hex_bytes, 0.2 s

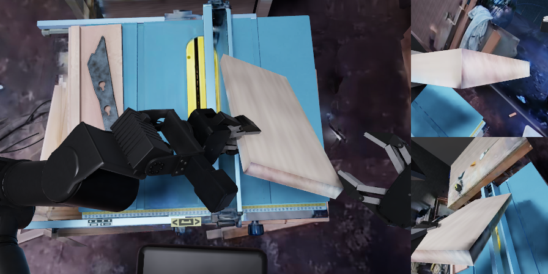R 226 535 88, -44 64 63, -48 43 -77, 60. L 72 636 145, 77 61 19, -38 69 -62, 25. Camera 1010, 0 98 22, 100 0 0

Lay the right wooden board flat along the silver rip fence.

9136F87977FD7FE8106F36F29AA7F9A1F7A4957FFF
